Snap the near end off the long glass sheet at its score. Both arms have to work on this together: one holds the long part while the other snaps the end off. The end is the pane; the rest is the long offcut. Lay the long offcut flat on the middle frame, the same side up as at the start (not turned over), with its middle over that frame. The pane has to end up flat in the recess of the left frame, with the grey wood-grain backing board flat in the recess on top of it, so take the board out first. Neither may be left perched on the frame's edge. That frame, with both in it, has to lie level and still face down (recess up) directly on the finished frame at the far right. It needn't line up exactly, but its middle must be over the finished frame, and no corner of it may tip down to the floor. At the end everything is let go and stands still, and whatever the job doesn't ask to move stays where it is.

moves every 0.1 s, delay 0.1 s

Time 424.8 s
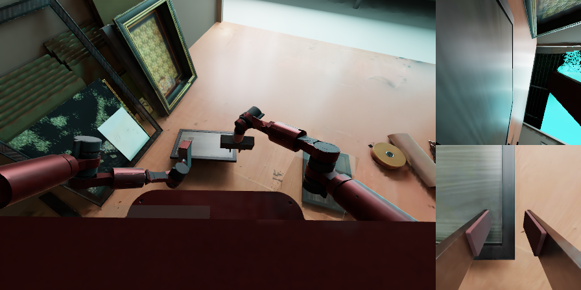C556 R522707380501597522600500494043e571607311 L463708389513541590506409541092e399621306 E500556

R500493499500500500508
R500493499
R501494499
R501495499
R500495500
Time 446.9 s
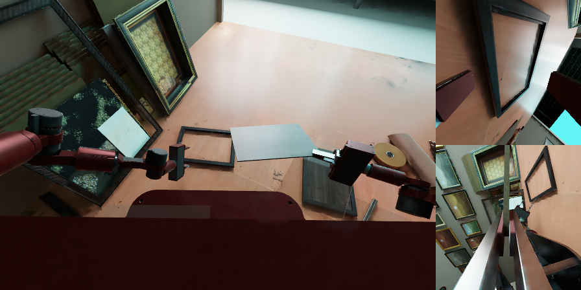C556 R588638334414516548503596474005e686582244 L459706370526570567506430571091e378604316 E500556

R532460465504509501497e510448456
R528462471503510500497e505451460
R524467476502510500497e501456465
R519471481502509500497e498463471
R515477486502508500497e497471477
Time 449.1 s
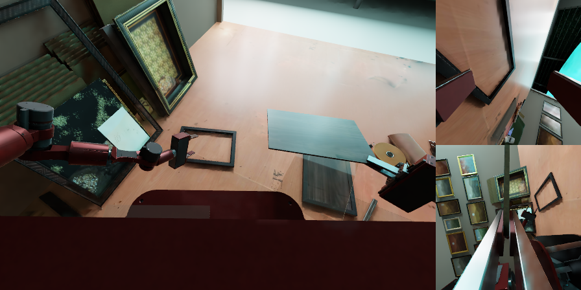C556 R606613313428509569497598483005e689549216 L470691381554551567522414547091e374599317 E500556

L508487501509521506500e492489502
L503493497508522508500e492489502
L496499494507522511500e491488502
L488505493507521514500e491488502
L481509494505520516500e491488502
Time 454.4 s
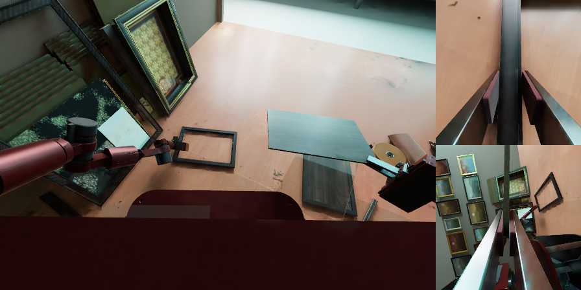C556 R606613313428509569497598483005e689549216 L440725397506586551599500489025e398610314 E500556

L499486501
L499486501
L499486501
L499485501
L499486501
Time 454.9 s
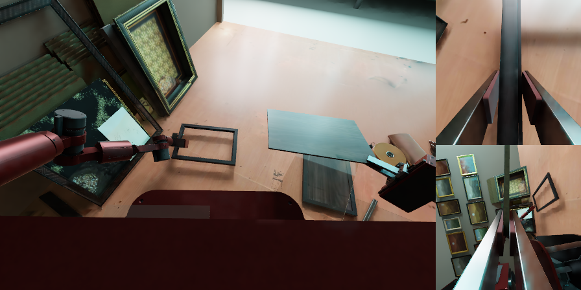C556 R606613313428509569497598483005e689549216 L440717398506586551599500489025e393606317 E500556

L499493501
hold
hold
hold
L504500494e499500500
L515499478499499500490e497501499
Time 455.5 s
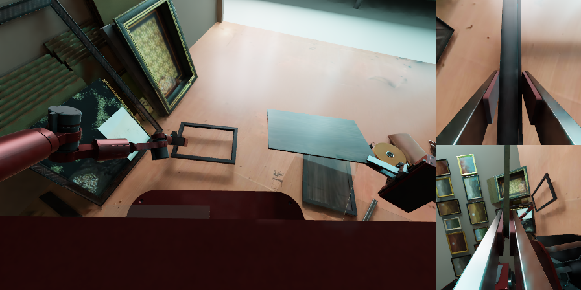C556 R606613313428509569497598483005e689549216 L440715397506586551599500489025e390604318 E500556

L525496462e496502498
L528492456e495503498
L524489461501499500490e496503498
L517490475e499502499
L506497490e499501499
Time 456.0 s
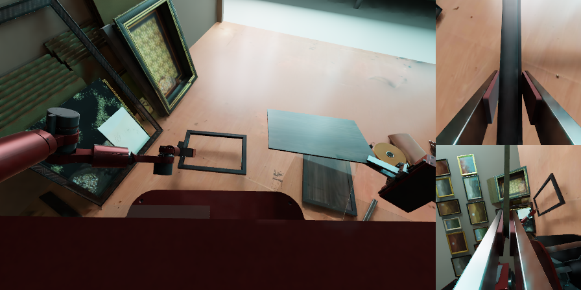C556 R606613313428509569497598483005e689549216 L452711378505586551600499491025e388605317 E500556

L501499499
hold
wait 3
B496503495
B492505489
B489508484
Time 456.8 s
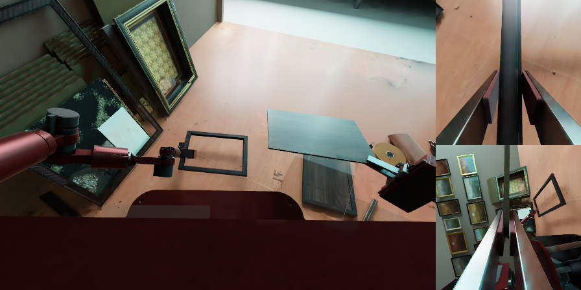C556 R610613313428509569497598483005e692548216 L456711377505586551600500491025e391605317 E500556

B486509482
B485509480
B485509479
B485509479
B485509479
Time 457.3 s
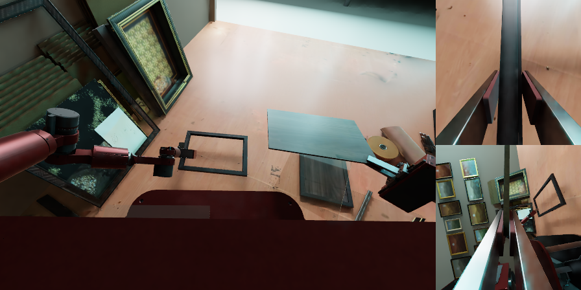C556 R609612314428509569497598483005e692548217 L456710379505586551600500490025e391604319 E500556

B485509479
B485508479
B485508479
B485508479
B485508479
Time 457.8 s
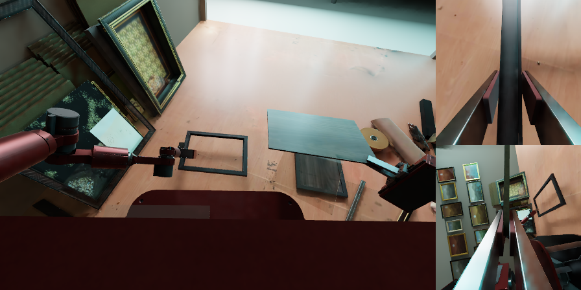C556 R610614312429509570496598483005e692550214 L457712377506586551599500490025e391606318 E500556

B485509479
B485509479
B485509479
B485508479
B485508479
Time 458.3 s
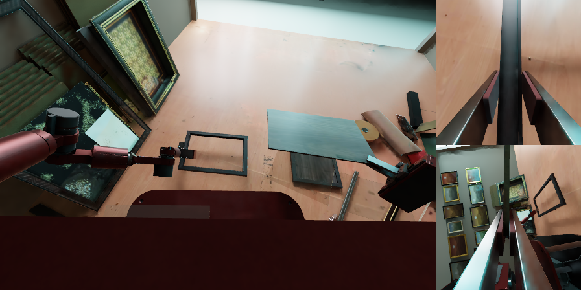C556 R610611315428509569497598483005e693547218 L457709380505586551600500490025e392603320 E500556

B485508479
B485508479
B485509479
B485509479
B485509479
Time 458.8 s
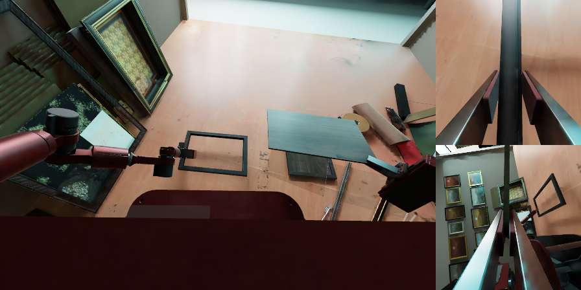C556 R610613314428509569497598483005e693549217 L457711378505586551600500490025e391605319 E500556

B485508479
B485508479
B485508479
B485508479
B485508479
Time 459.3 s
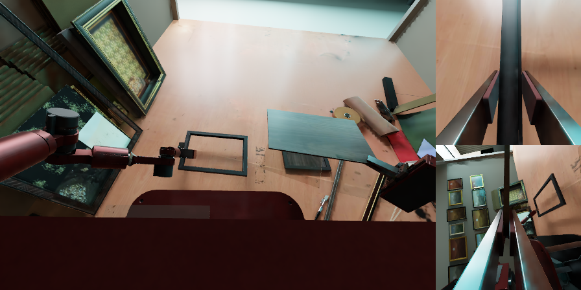C556 R614614314428509569497598483005e697550217 L459712377505586551600500491025e395606316 E500556

B485508479
B485508479
B485508479
B485509479
B485509479
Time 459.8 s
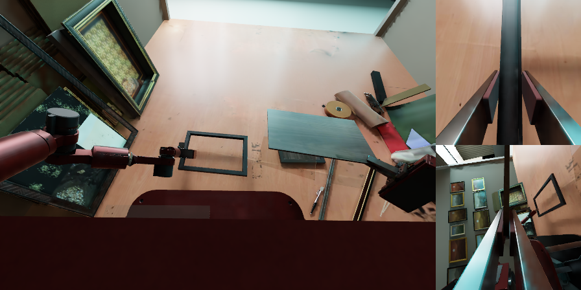C556 R614614312429509569496598483005e697550214 L461712376505586551600500490025e396606317 E500556

B485509479
B485509479
B485509479
B485509479
B486510479
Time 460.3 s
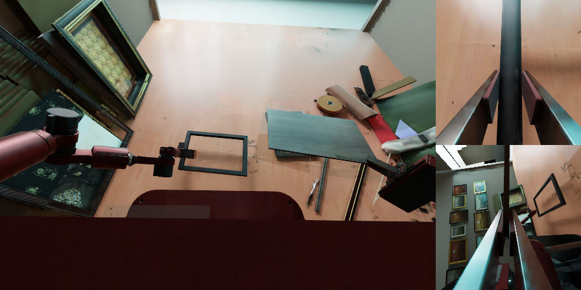C556 R609612314428509569497598483005e692548217 L455710377505586551600500491025e390604317 E500556

B486510479
B486510479
B490506479
B493502479
B496498479
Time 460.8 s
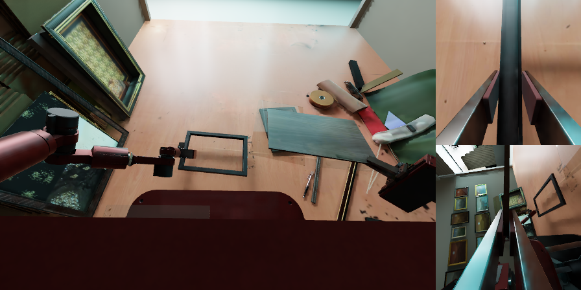C556 R614613311428509569496598483005e697549213 L461712375505586551600500490025e396606316 E500556

B498496479
B498494479
B498493478
B499493478
B499493478
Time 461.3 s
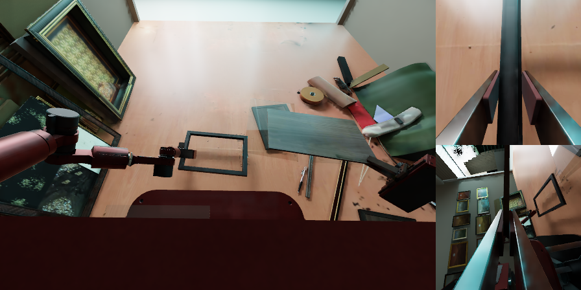C556 R613614311429509570496598483005e695550212 L460712377506586551599500489025e395606317 E500556

B500493478
B500492479
B500492479
B500492479
B500492479
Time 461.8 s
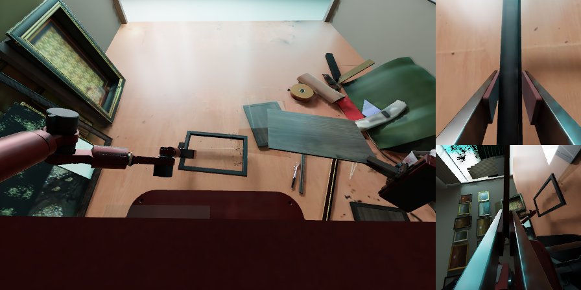C555 R611613314429509569496598483005e693549216 L458711379505586551600500490025e392606319 E500556

B500493479
B500493478
B501493478
B501492478
B501492478
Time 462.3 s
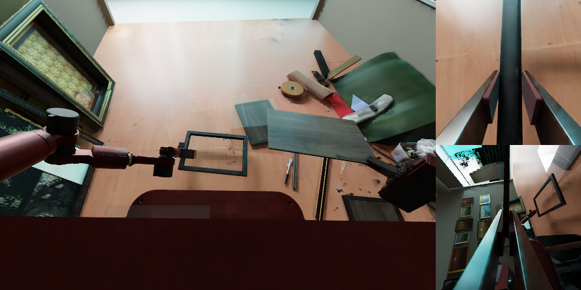C556 R612612312429509570496598483005e693548213 L459710378506586551599500489025e393604320 E500556

B500492479
B500492479
B500492479
B500493479
B501493479
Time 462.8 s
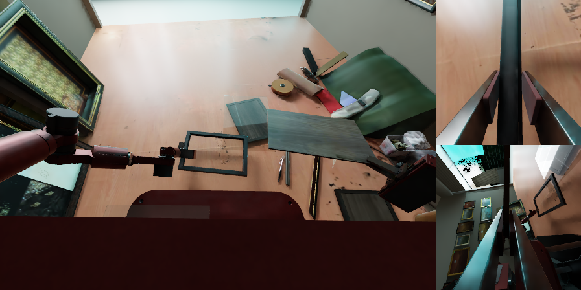C556 R613615318429509569496598483005e695551220 L459713383505586551600500490025e394607323 E500556

B501493478
B501492478
B500492478
B500492478
B500493479
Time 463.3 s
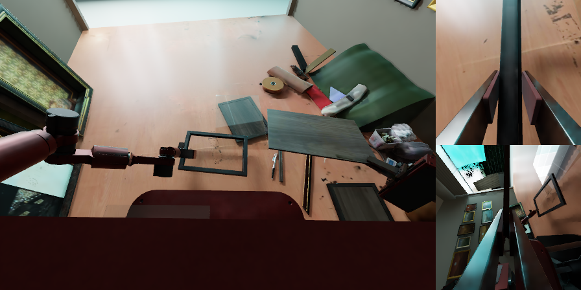C557 R610617312428509568497598483005e693553215 L456715374505586551600500491025e391609314 E500556

B501493479
B501493479
B501492478
B500492478
B500492478
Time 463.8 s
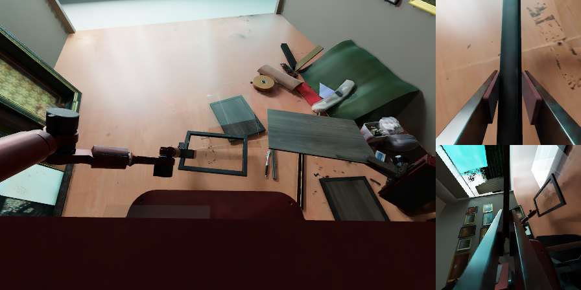C556 R612612315428509569496598483005e694548217 L459710379505586551600500490025e393605319 E500556

B500493478
B500493479
B500493479
B500492479
B500492479
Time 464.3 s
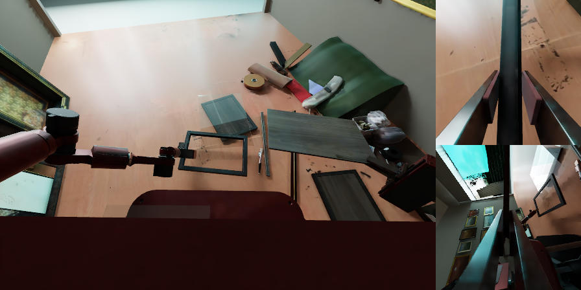C556 R610612314428509569496598483005e692548217 L456711379505586551600500490025e391605319 E500556

B500492478
B500493478
B500493479
B500493478
B500493478
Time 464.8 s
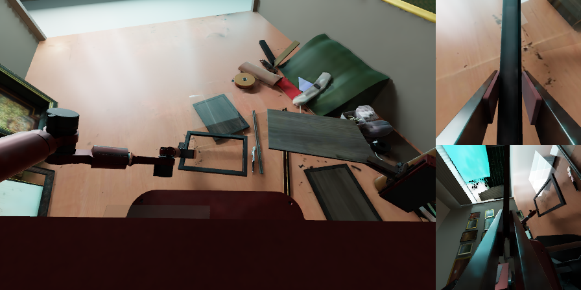C556 R610614317427509568497598483005e694550220 L456712379505586551600500492025e392606318 E500556

B500493479
B500493479
B500492479
B500492479
B500492478
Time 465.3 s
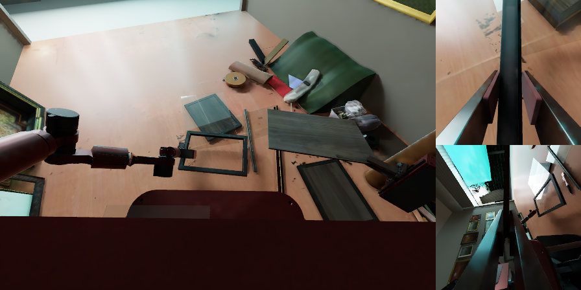C555 R607612318427509568497598483005e691548222 L453710380504586551600500492025e388604319 E500556

B499493478
B499493478
B499493478
B499493479
B499493479
